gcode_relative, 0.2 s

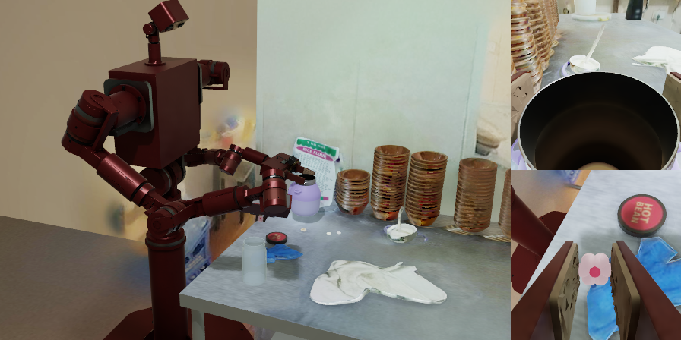R 410 -141 136, -34 61 -72, 93 34 -15, 15. L 465 159 165, 97 -18 -18, -18 -98 0, 67. Camera 955 -1677 881, -32 88 -34, 94 34 0

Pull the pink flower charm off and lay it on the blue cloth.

T1 G91 G1 X0.1 Y11.9 Z-39.0 A-14.3 B-3.3 C-1.2 S0.0
T2 G91 G1 X0.0 Y0.0 Z0.0 A0.0 B0.0 C0.0 S25.8
